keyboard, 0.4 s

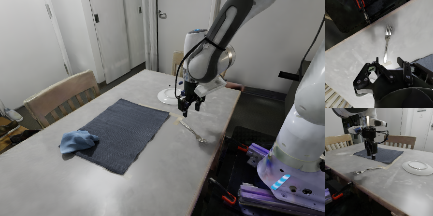R 129 472 655, 3 100 2, -82 3 -57, 70. Camera 569, 0 56 83, 100 0 0

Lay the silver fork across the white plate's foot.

> d7 f8 s13 e1 j1
